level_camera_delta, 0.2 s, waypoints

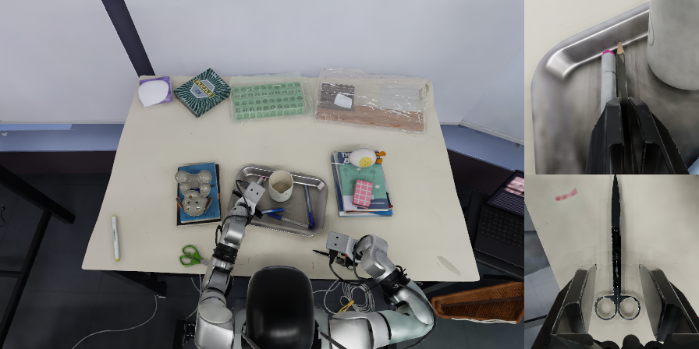R 210 1021 247, -34 93 11, 34 1 94, 34. L -42 1023 454, 32 58 75, 84 19 -51, 7. Camera 1052, -2 89 45, 100 2 0

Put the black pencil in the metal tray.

R500500500500500500499 L505500503503501499496
